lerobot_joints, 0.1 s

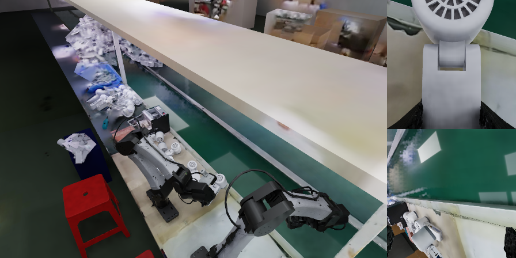R joints -24 109 83 -66 -53 1, 370 -197 142, 29 74 -61, -30 -53 -79, 94. L joints -64 57 23 -31 -41 -69, 187 55 75, 72 0 -69, 17 -97 18, 41. Camera -238 -383 931, 47 63 -61, 80 -60 0
{"right_j1.pos": -23.7, "right_j2.pos": 109.1, "right_j3.pos": 82.5, "right_j4.pos": -66.1, "right_j5.pos": -52.5, "right_j6.pos": 0.8, "right_grip.pos": 100, "left_j1.pos": -64.0, "left_j2.pos": 57.5, "left_j3.pos": 23.1, "left_j4.pos": -30.8, "left_j5.pos": -40.8, "left_j6.pos": -69.2, "left_grip.pos": 43}

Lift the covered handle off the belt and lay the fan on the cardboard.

{"right_j1.pos": -23.2, "right_j2.pos": 108.3, "right_j3.pos": 83.1, "right_j4.pos": -66.7, "right_j5.pos": -54.5, "right_j6.pos": 0.8, "right_grip.pos": 99, "left_j1.pos": -65.2, "left_j2.pos": 59.9, "left_j3.pos": 20.7, "left_j4.pos": -32.7, "left_j5.pos": -43.3, "left_j6.pos": -72.0, "left_grip.pos": 0}
